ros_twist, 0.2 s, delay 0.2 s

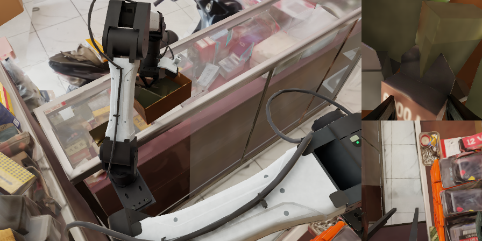R 276 -194 511, 48 -1 -88, 0 -100 1, 98. L 243 473 162, -15 0 -99, -56 -83 8, 48. Camera -33 -198 957, 29 48 -83, 85 -52 0

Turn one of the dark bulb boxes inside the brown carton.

right_twist: {linear: {x: 0.000, y: 0.000, z: 0.000}, angular: {x: 0.00, y: 0.00, z: 0.00}}
right_gripper: {position: 0.098}
left_twist: {linear: {x: -0.070, y: -0.057, z: 0.117}, angular: {x: -0.11, y: 0.07, z: 0.02}}
left_gripper: {position: 0.046}
